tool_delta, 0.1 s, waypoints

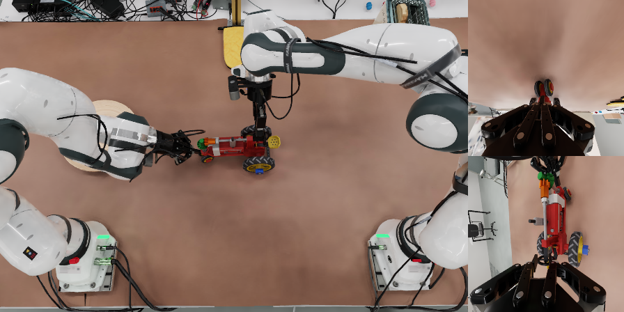R 72 862 418, 3 82 -57, -6 57 82, 30. L -147 972 388, 74 67 5, -6 -1 100, 0. Camera 1045, -1 93 36, 100 1 0

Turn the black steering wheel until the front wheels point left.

R496479496473497501501 L500500500500500500500
